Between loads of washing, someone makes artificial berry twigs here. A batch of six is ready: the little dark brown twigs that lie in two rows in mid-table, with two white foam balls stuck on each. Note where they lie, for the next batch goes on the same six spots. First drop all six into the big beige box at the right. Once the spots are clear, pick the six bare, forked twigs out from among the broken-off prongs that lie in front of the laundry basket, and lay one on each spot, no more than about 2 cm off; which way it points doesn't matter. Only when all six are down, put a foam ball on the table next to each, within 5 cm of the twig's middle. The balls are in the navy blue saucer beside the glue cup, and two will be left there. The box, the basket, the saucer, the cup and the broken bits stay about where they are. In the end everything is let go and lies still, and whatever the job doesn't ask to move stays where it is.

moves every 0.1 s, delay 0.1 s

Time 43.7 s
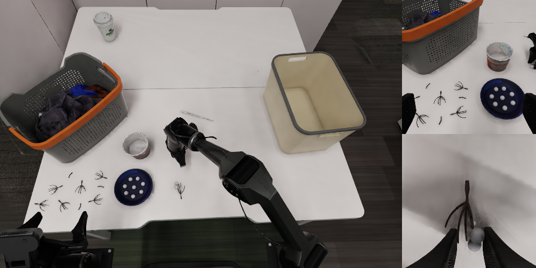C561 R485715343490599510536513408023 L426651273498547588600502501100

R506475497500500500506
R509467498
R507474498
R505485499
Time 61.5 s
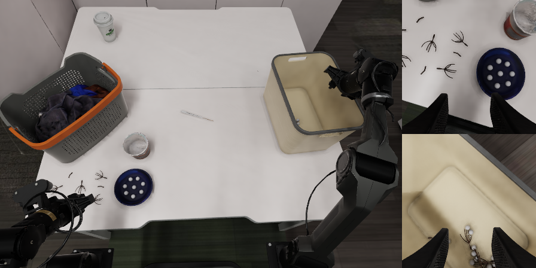C561 R624655376517587546576518438039 L425667286499587549589478541035

L495549554472462486493
L495559554476461490500
L495566553479462492500
L496564545484466495500
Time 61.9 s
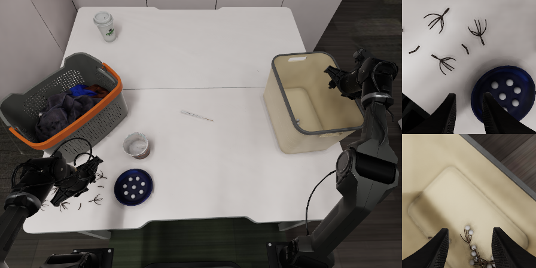C561 R624655376517587546576518438039 L424686303500599514560489579025

L496558538488472498500
L498542526492480499500
L498529517495487500500
L498515509498493500500
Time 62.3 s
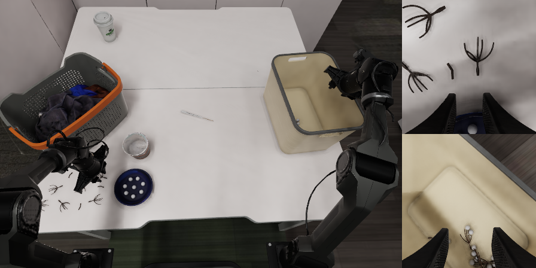C561 R624655376517587546576518438039 L423704314501600499533501594024

L499507505499497500500
L499502502
hold
hold
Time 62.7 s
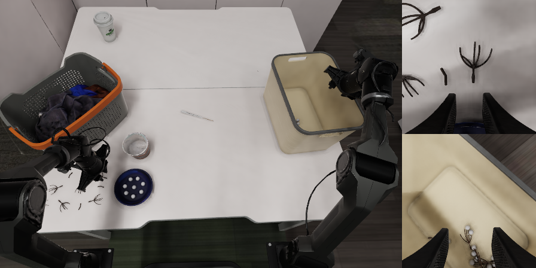C561 R624655376517587546576518438039 L423707315501600498529502596024

hold
L498509502
L498518502
L498524503
L499525502
L500521499
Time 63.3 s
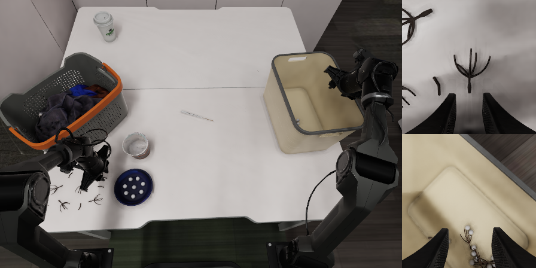C561 R624655376517587546576518438039 L423712317501600498529502596024

L500516497
L500511496
L500508496
L500505496500500500495
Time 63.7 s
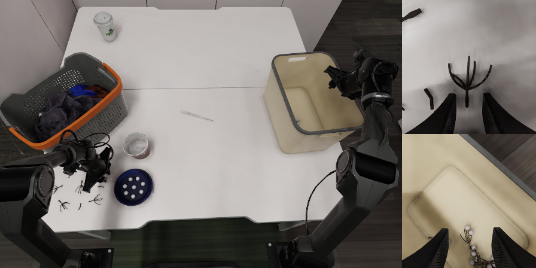C561 R624655376517587546576518438039 L423717317501600498529501596024

L500504496499500500495
L500504496499500500492
L500504495499501500492
L501504495499501500493
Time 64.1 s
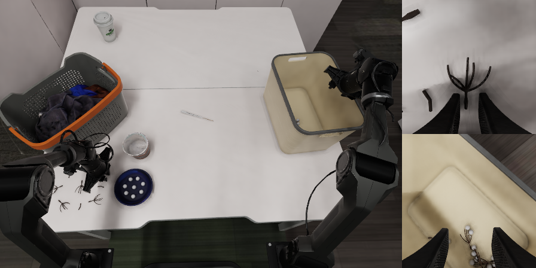C561 R624655376517587546576518438039 L422717317501600499528501596016

L501504496499501500494
L500504497499500500495
L500504498500501500495
L501503498
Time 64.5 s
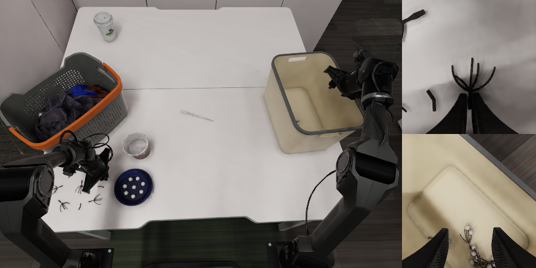C561 R624655376517587546576518438039 L422717317501600498528502596003

L501503499
L501496498
L501489498
L503481499
L505473501
